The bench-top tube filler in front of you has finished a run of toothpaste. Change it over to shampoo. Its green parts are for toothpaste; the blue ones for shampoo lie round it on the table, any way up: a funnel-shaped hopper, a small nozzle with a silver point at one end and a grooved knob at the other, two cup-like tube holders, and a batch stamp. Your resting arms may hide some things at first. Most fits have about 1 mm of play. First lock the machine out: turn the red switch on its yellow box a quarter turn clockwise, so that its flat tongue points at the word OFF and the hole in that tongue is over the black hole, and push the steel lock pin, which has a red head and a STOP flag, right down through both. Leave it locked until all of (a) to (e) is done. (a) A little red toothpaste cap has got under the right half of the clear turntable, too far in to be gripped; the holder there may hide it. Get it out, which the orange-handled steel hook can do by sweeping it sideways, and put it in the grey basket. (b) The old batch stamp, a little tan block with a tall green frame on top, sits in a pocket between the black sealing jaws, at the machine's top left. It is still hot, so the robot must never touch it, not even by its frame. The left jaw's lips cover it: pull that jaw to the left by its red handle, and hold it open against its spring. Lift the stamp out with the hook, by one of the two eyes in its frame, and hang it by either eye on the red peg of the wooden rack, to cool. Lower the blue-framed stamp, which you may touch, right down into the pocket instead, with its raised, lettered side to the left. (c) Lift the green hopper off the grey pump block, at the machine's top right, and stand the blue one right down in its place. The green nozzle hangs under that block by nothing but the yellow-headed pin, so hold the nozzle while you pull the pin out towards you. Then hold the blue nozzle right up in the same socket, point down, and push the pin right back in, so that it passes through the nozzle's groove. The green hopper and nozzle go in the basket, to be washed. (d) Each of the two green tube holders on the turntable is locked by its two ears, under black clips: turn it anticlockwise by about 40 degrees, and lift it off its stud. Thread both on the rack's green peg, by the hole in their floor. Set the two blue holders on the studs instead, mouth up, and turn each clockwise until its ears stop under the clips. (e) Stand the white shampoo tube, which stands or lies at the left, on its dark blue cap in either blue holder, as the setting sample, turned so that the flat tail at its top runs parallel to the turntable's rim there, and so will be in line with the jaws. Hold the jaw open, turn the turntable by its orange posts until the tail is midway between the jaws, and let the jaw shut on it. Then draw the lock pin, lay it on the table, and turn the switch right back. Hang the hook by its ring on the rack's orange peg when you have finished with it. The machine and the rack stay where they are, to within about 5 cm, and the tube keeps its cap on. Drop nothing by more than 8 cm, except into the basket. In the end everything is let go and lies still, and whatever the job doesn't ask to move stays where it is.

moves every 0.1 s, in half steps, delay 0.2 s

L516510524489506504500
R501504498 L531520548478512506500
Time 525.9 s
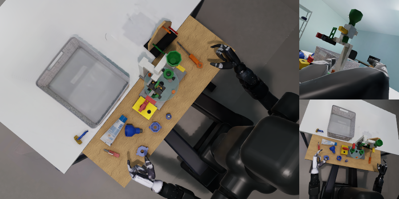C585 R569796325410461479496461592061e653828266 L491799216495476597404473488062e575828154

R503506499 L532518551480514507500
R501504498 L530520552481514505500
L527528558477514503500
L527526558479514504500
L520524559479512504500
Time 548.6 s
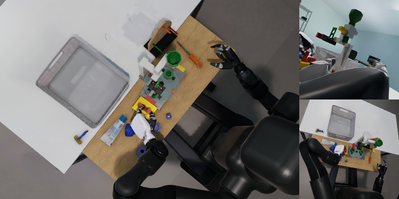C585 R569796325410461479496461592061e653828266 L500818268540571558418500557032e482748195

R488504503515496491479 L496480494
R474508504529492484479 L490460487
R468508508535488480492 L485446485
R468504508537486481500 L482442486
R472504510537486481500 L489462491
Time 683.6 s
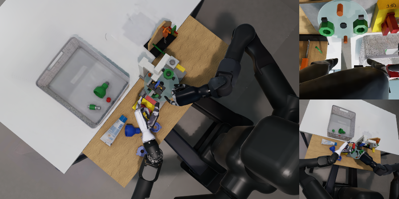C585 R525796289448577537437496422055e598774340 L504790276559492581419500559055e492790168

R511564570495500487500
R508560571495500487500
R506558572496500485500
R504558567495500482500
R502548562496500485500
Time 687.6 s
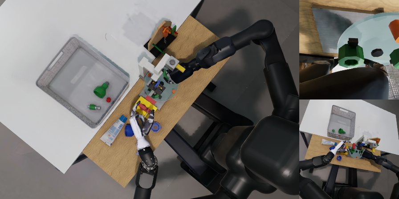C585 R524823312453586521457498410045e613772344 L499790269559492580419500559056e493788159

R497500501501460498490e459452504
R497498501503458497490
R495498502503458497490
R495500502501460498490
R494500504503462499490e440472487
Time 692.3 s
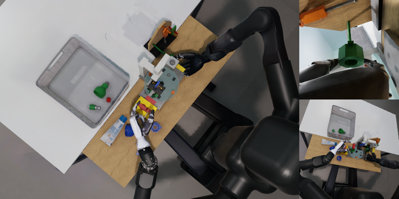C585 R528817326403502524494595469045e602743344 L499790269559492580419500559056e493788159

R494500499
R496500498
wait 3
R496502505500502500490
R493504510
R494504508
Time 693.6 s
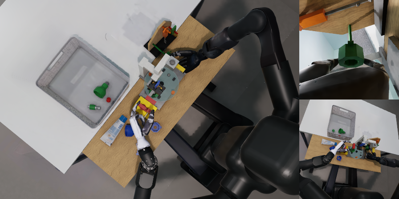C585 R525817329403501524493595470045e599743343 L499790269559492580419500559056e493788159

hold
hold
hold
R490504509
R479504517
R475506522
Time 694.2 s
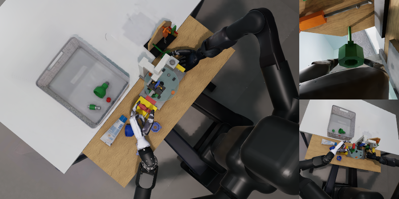C585 R523817330403501524493595470045e597743343 L499790269559492580419500559056e493788159

R478506521
R479508519
R481508518
R486508513
R492506508
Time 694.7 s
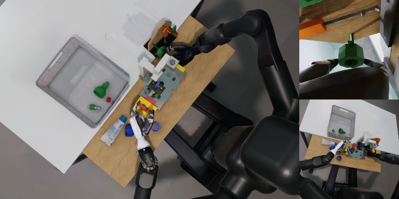C585 R517817335403500524492595470045e595745342 L499790269559492580419500559056e493788159

R495506507
R492506508
R492506509
R490506509
R492506508
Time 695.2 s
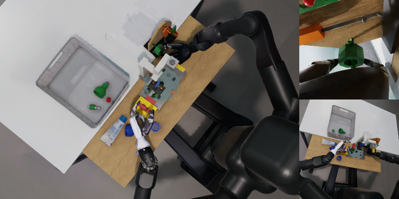C585 R514817338403500524492595470045e593746341 L499790269559492580419500559056e493788159

R497504503
R502504501
R503504499
R503504499
R503504499
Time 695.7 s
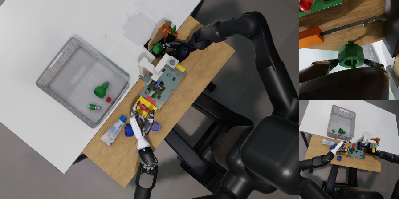C585 R513818339403500524492595470045e592747341 L499790269559492580419500559056e493788159

R503504499
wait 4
R499500502503500499520
R499500502503500499520
R500500500500500500516
R500500500500500500505
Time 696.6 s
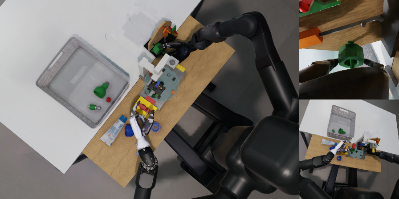C585 R514818339403500524493595471053e592747341 L499790269559492580419500559056e493788159

hold
hold
hold
R521494481
R544490463
R553482449496502498500
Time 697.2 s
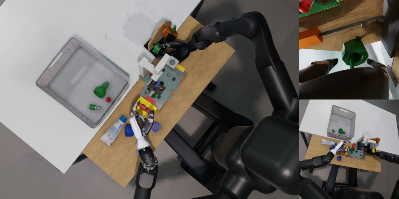C585 R515819337403500525493595470055e593746341 L499790269559492580419500559056e493788159

R546474448494508499500
R527476462496506500500
R517476455488508497500
R512470446484512497500
R509464428479512498500
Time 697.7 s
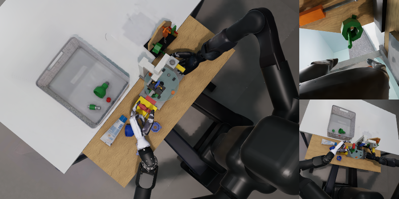C585 R524816326405504530494594466055e597741342 L499790269559492580419500559056e493788159

R505474454487508499500
R502480449487504499500
R500482439482510497500
R501478418478508495500
R499484441486502496500
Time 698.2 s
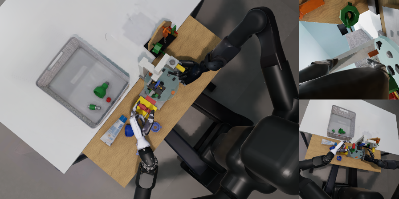C585 R526810313409512539492588453055e595738341 L499790269559492580419500559056e493788159

R495492441486502496500
R491496435481508494500
R492496414476504494500
R494498439486500498500
R493504440485500495500
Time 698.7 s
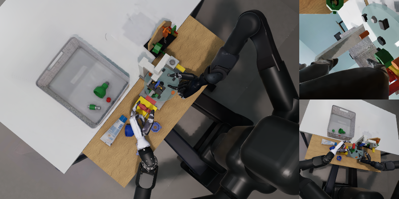C585 R525808297413523543492579440055e588739338 L499790269559492580419500559056e493788159

R491510435480504491500e449510472
R485506418475502493500e443516467
R489502441484498497500
R486506442483500495500
R486514437476506490500
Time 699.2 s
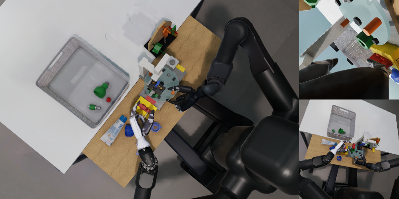C585 R523809283415534540494570428055e578743333 L499790269559492580419500559056e493788159

R482512431476502494500
R484522432473502493500
R484528432468504488500
R489522445476502490500
R488526451473502491500
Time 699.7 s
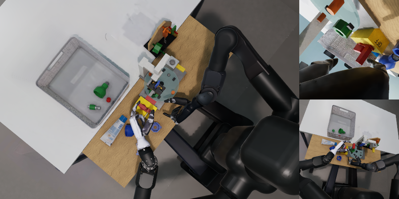C585 R519812269420549535496553415055e571750328 L499790269559492580419500559056e493788159

R484532445466504488500e496564489
R489526465478504490500
R492528468476504490500
R492530468471504487500
R491524476477504492500
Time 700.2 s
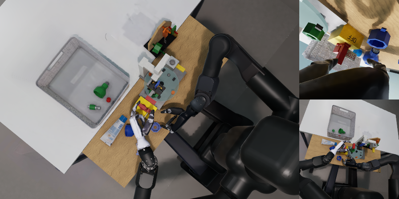C585 R516818258426562524498534406055e569760325 L499790269559492580419500559056e493788159

R492522483479504493500
R490522483477504492500e519550502
R488520486479504493500e521552502
R496522489483502493500
R499520493485502494500
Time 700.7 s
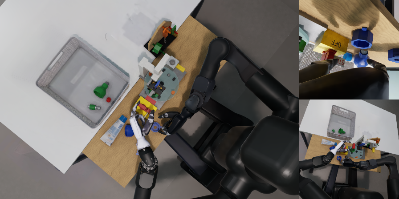C585 R514822253430570512498515401055e571769325 L499790269559492580419500559057e493788159

R496516494483502493500
R492512492483502493500
R490512493483502495500
R492510494485502495500e518538499
R496508498492504499500e515532500
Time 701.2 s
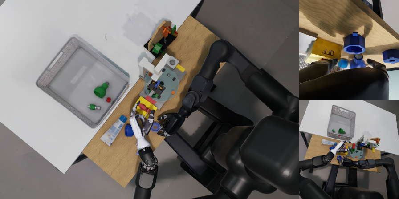C585 R513825251434575502499502400055e573775325 L499790269559492580419500559057e493788159

R502508501
R501506503
hold
hold
hold
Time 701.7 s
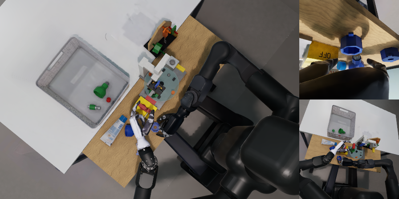C585 R512826251435576500497498400055e575779324 L499790269559492580419500559057e493788159

R494516499
R489532500500504500500
R489542495
R490542489499504497500
R493526491
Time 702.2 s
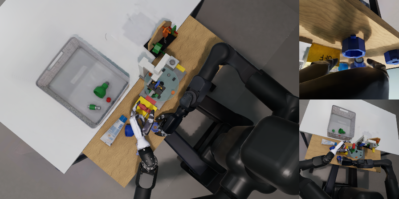C585 R510831251435576502495499400055e575782323 L499790269559492580419500559057e493788159

R499510491e508520492
R500500496e507514499
R503502499500500500460
R502504501500500500460
R502502501501500498460
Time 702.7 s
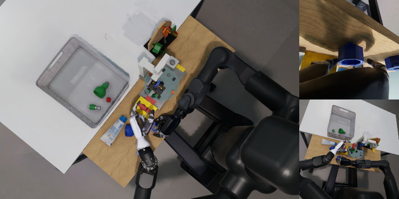C585 R509834250435576503494498400046e575786321 L499790269559492580419500559057e493788159

R500500500500500500460
R502502501500500500460
R501484503
R499466502
R498458504
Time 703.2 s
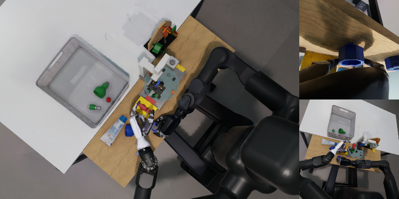C585 R510834250435576503493498400046e576786321 L499790269559492580419500559057e493788159

R495452502
R497470503
R497484501
R499496502
R499496502
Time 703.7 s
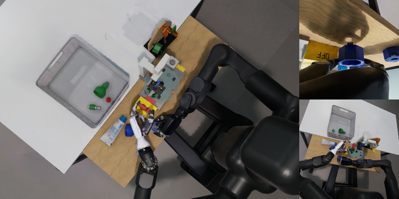C585 R509827250435576503493498400046e576782324 L499790269559492580419500559057e493788159

R499496502
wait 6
R514488523
R528476547
R531472564500500500490
R530472572
R529472574499502502490
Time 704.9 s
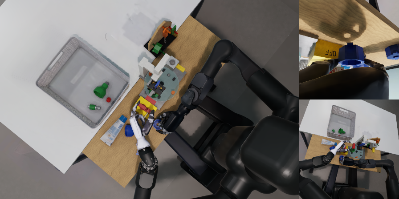C585 R514823256435576501495497400046e580778329 L499790269559492580419500559057e493788159

R527472573
R524476576
R522474579500502500490
R520474580
R515478582501502498490e559470530
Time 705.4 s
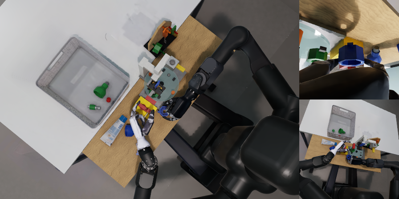C585 R521817271435576499496495400046e592770338 L499790269559492580419500559057e493788159

R512480584e555472524
R509484585501502498490
R513498586
R510506589503500499490
R510512587503498497490
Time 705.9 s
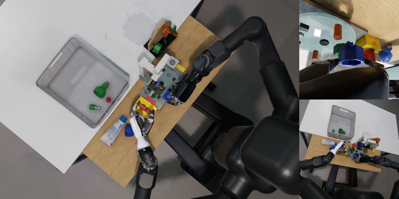C585 R524812288436577496499494400046e603763344 L499790269559492580419500559057e493788159

R505518580
R500516570506500501490
R500516556507500503490
R501516544
R500514535
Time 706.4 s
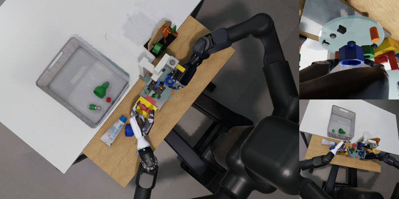C585 R525814305436577496501497400046e608761345 L499790269559492580419500559057e493788159

R500510524
R500516515504500502490
R501518509
R499522506
R498520504
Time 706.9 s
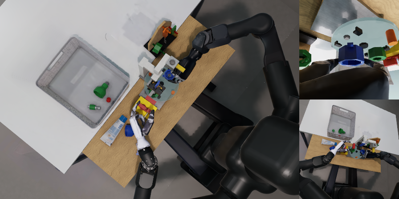C585 R525816310436576498501499400045e608761345 L499790269559492580419500559057e493788159

R499520502
R499520502
R499516502
R500510500
R501506498
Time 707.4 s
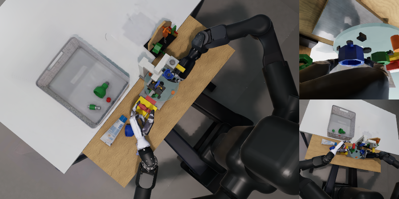C585 R525819311436577498501499400045e608763345 L499790269559492580419500559057e493788159

R501506498
R501506498
R501504498
hold
hold
hold
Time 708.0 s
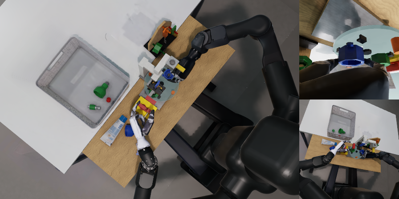C585 R525820311435576498501499400045e607764345 L499790269559492580419500559057e493788159

R501504503
R502504505500502500490
R503510503
R502514501
R500516500
R498516499
R498516499
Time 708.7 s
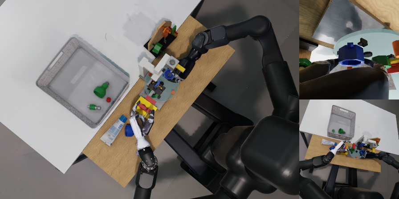C585 R525822311435576499501499400045e607765345 L499790269559492580419500559057e493788159

R500514500
R502508496
R502508496
R502508496
R502508496
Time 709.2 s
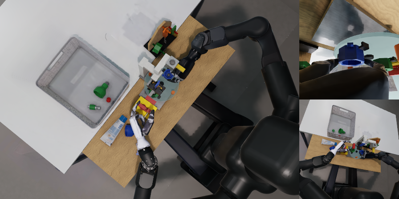C585 R525824312435576499500499400045e607766344 L499790269559492580419500559057e493788159

R502508496
R502508496
R502506496
R502506496
R501506498
R501506498
R502506496
R501506498
R501506498
R502506496501498498514
R502506496
R502506496
R501504498501500498494
R500500500500500500493
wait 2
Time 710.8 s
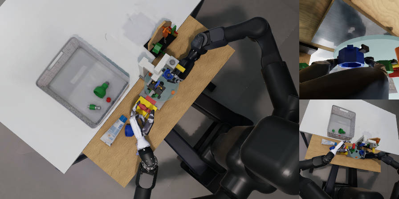C585 R525825312435576499501499400048e607767344 L499790269559492580419500559057e493788159

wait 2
R502496501500516500500
R501494503500532500500
R506494501497538501500
R506494501497538501500
R506498501497538501500
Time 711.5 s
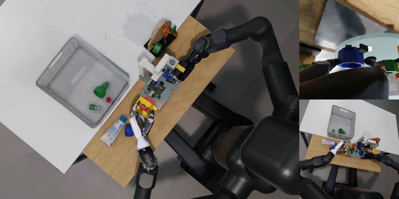C585 R524825312436576511483500401048e610768345 L499790269559492580419500559057e493788159

R505498498497538501500
R506498496497538501500
R505498493497538501500
R503500493496538500500e512548488
R501500492496538500500e510558482
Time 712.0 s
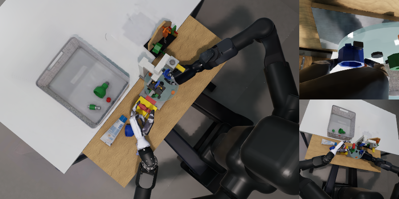C585 R525824312443575532451500413048e614773344 L499790269559492580419500559057e493788159

R504504491497538501500
R505506489496536500500
R502506490496520500500
R499504491496506498500e505528489
Re508518492
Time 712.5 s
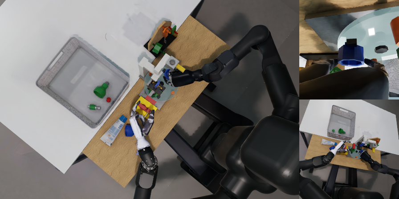C585 R525824311454576546428498431048e614782341 L499790269559492580419500559057e493788159

hold
hold
hold
hold
R500498500499500502515
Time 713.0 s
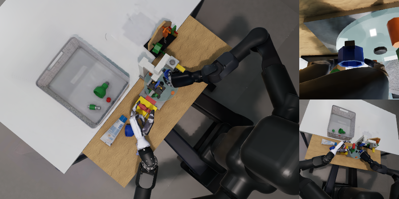C585 R525824311455577546427498432048e614785340 L499790269559492580419500559057e493788159

R500500500500500500515
R500500500500500500508
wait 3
R508470497
R513442490
R521446483493494497478
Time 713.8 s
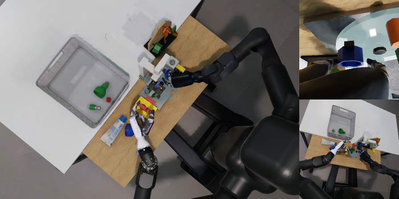C585 R526823310455577546427498432055e615784340 L499790269559492580419500559057e493788159

R525458478483490493478e524482510
R536482478475488487490e538488508
R541494476468490488500
R549504482466490483500
R548498484465490485500
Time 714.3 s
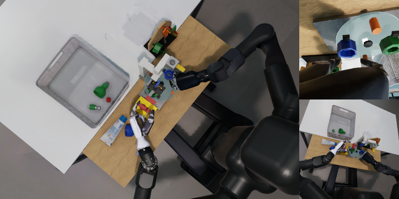C585 R532815303458587527432490427037e620779342 L499790269559492580419500559057e493788159

R546490494468494488500
R547490496467496486500
R547488496467496486500
R544486499466496488500
R540486504464500487500
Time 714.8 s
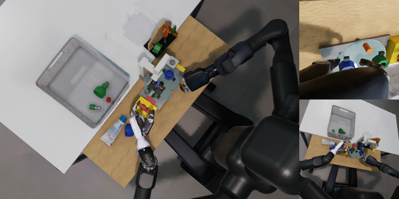C585 R543812297468595492437473427037e629773344 L499790269559492580419500559057e493788159

R536486507465502485500
R530484506467504486500
R524484506467506486500
R515488506465508485500
R507490505466512483500
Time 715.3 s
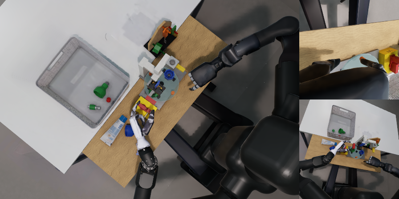C585 R552807295480590461433458438037e636769345 L499790269559492580419500559057e493788159

R496494505468516484500
R489498500470518485500
R480502496470522483500e487504501
R475504492470522483500e480510500
R469504491476524485500
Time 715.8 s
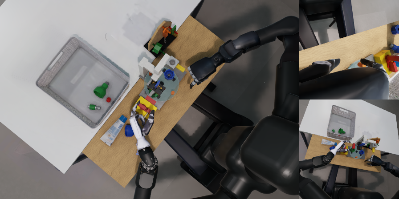C585 R551806294485577438420454463037e637769345 L499790269559492580419500559057e493788159

R460502492478528486500
R461506485479528484500
R460508483479528484500
R460512481480528485500
R460514481483530484500
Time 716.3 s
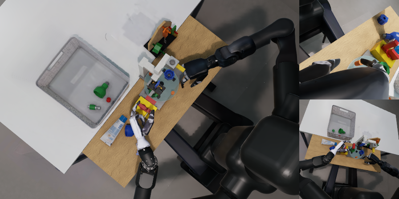C585 R542808294478566428407463494037e630772345 L499790269559492580419500559057e493788159

R463516480486530483500
R464516478487530484500
R465510489499526482500
R459494500508522486500
R463484495509512495500
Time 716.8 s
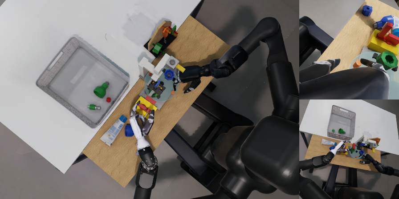C585 R535816291467559427406483529037e614767345 L499790269559492580419500559057e493788159

R474490489505510493500
R483504493503514488500
R486508492503512488500
R487502490502508494500
R492504494504510491500e452474479
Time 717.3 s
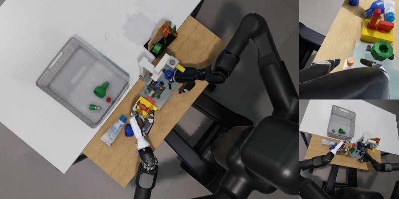C585 R530816291463565434410492543037e595753342 L499790269559492580419500559057e493788159

R498512499505516485500e446468474
R493506497506516485500
R492498492505508493500
R495496491
hold
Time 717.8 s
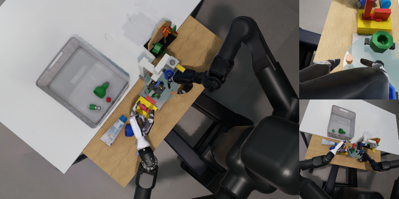C585 R529819291461570440416499554037e586749338 L499790269559492580419500559057e493788159

hold
hold
hold
hold
hold
R494516493
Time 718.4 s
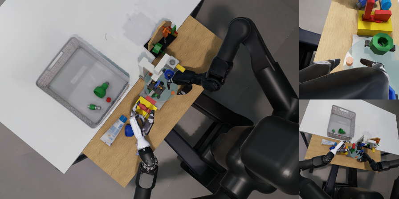C585 R529819290462571441415499553037e583750337 L499790269559492580419500559057e493788159

R487530486
R485540480
R486542477e455514472
R494528484e466500477
R498512490
R492496499499498502470
